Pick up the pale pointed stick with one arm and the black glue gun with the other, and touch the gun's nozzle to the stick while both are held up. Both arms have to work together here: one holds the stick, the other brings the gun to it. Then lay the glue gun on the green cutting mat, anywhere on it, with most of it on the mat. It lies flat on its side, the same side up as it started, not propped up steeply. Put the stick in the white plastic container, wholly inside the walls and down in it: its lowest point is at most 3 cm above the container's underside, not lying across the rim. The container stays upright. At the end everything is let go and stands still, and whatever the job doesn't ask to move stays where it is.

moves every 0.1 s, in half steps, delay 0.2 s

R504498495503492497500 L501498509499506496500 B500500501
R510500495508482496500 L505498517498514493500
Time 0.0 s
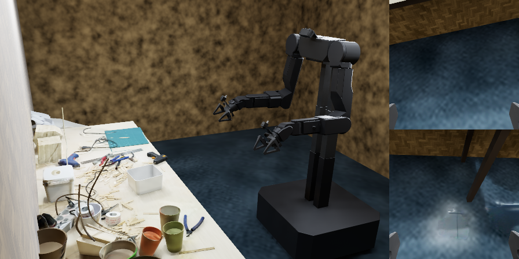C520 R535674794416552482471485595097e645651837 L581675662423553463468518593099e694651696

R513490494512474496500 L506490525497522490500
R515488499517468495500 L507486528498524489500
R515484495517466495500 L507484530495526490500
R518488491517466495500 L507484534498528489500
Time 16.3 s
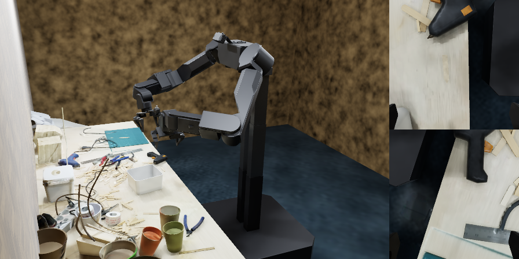C520 R443663706517597480426499433097e460604780 L468663649487594532593500537099e538617594

B521504500
B516503500
B511502500
B506502500
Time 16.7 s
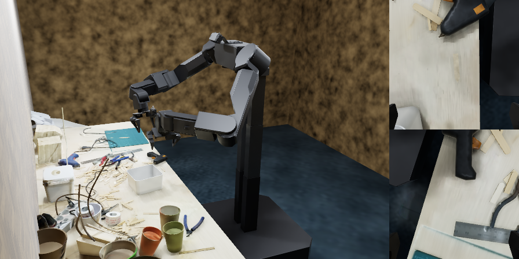C520 R438663704517597480426499433097e456604778 L463663647487594532593500537099e534617591

hold
hold
hold
hold
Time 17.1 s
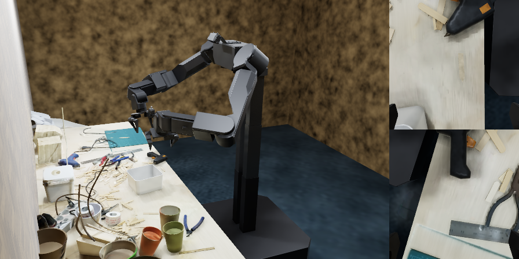C520 R437663703517597480426499433097e454604777 L462663646487594532593500537099e532617591

L501514503492500497486
L504526506486498493486
L509544516476496489470
L509554529474498489478e460496518
L513564534477500486465e453492519
L510562514470502487478
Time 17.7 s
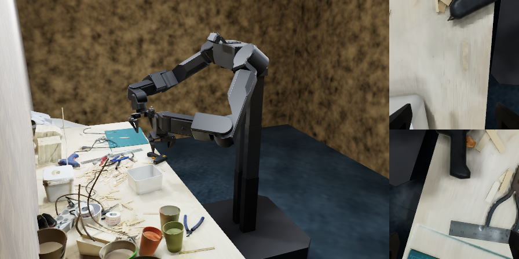C520 R437663703517597480426499433097e454604777 L463668646491598519591501542067e530618592

L494542511481498493489
L497540509491498495495
L498542499493498495494e473486505
L501542498493498495500e472480501
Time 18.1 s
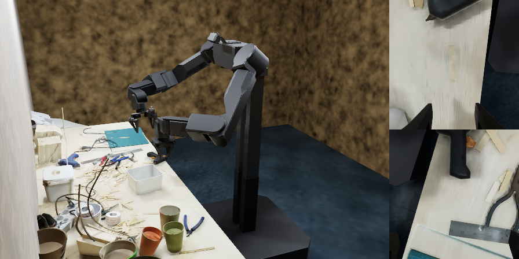C520 R437663703517597480426499433097e454604777 L465678649497600505591501542036e524618596

L499528491491502497500
L490518492
L491518495
L494518498e480488503
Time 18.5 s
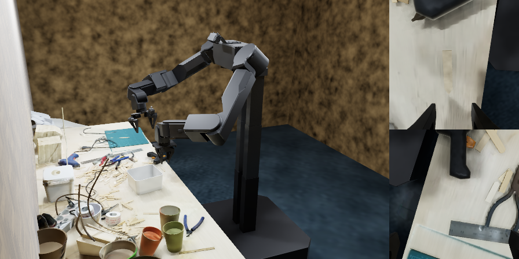C520 R437663703517597480426499433097e454604777 L466685650500600502591500542031e521616597

L495520502496500499500e477488505
L493516495
L490512499
L494508500
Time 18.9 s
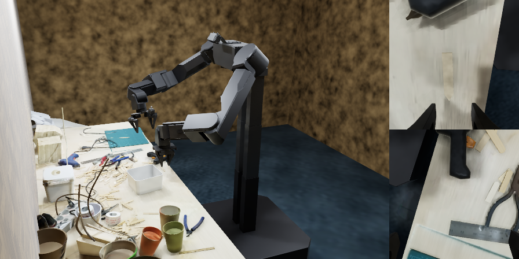C520 R437663703517597480426499433097e454604777 L466688649500600500591500542031e519615598

L494504500
L494504500
L494504500
L494504500
L494502500
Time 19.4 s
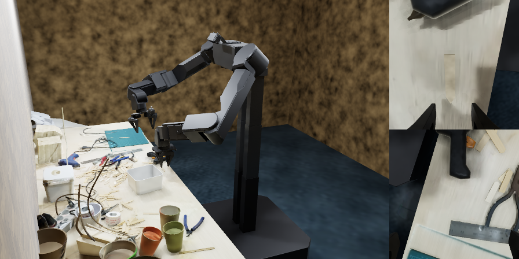C520 R437663703517597480426499433097e454604777 L466689649500600501590500543031e519615598

L494500498
L496498499
hold
hold
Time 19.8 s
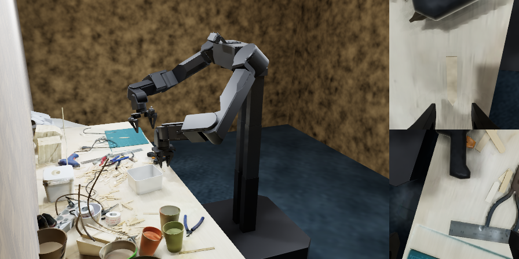C520 R437663703517597480426499433097e454604777 L465690649500600500590500543031e518615598

hold
L497508501
L496516505
L499514504
L501514503
L502516501
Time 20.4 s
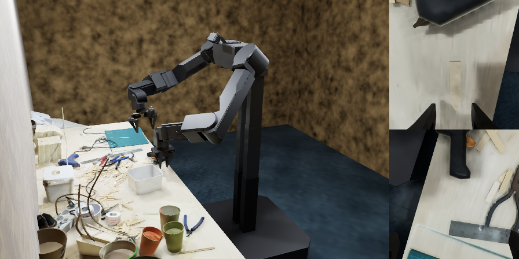C520 R437663703517597480426499433097e454604777 L464691650499600500590501543031e517616599

L504518501e490496505
L506520502e490496503
L503516497
L500510500
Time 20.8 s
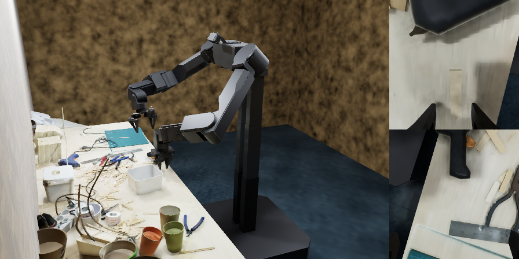C520 R437663703517597480426499433097e454604777 L464693650499600500591501542031e516616600

L502508501
L502508501
L502508501
L502508501
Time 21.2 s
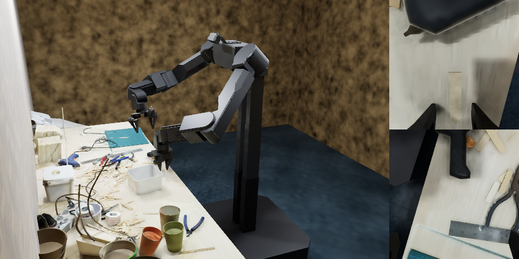C520 R437663703517597480426499433097e454604777 L464694650499600500591501542031e516615601

L504508499
L504508499
L504508499
L504508499
L503508499
L504508499499498497495
L504508499499498497495
L503508499501498498494
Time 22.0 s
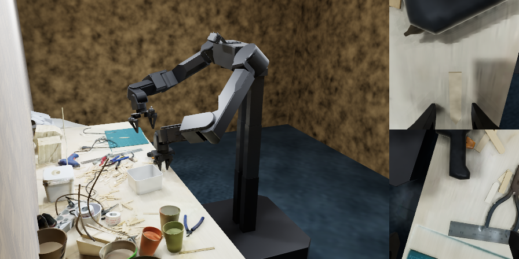C520 R437663703517597480426499433097e454604777 L464694650499600500591501542030e516615601

L503508497501496498494
L501508496500496500494
L499508496500496500494
L500508494500496500494
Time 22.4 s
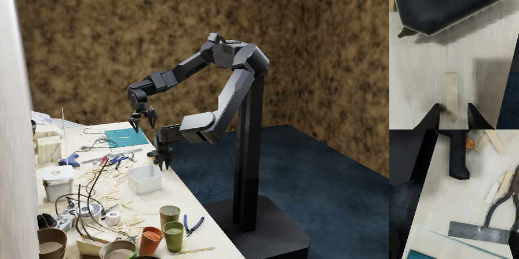C520 R437663703517597480426499433097e454604777 L464695650500600500591500541024e516615601

L498506493500496500494
L502504494500496500494
L502504494500496500494
L504504495500496500495
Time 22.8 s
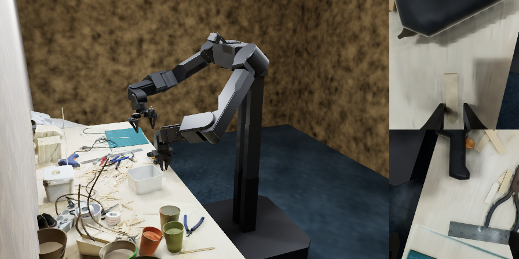C520 R437663703517597480426499433097e454604777 L464695651500600500591500541016e516615601

L504504495500498500495
L506504496501500498495
L506504496501498498495
L504504495500498500495
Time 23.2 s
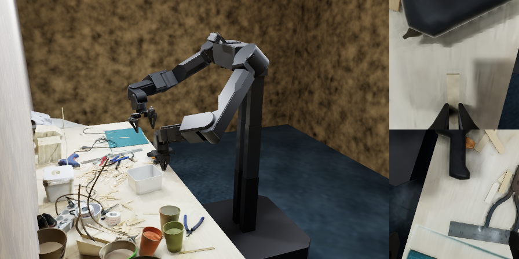C520 R437663703517597480426499433097e454604777 L464695650500600500591501542008e516615601

L505504498501498498495
L505484498506498500507
L503462499515498501500
R507506492502500501500 L502436501522498504500
R512510485503500503500e489486490 L495420507528498506500
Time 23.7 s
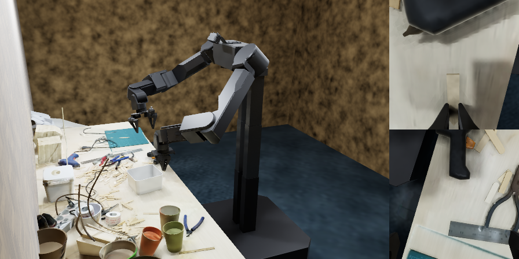C520 R437663703517597480426499433097e454604777 L465694650500600502590499543008e516615600

R516510480504498501500e488484487 L488422509525500507500
R521514471510494508500 L481424500526500509500
R528520451507498509500 L482424502533498509500
R547526432506494506500 L475430491531496509500
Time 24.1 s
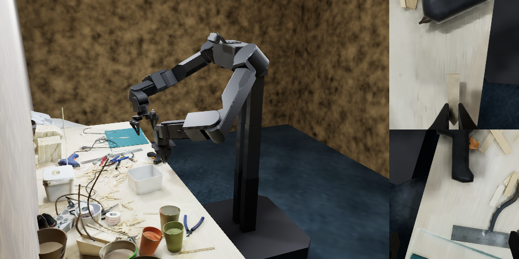C520 R438666702515598484424501435097e453603775 L465682650500598519589492544008e521611593

R554528426504492506500 L472436490533498508500
R554534438507492505500 L469452487532496507500
R544534454508494507500 L469470474524492504500
R535528459506496506500 L474478476518492502500
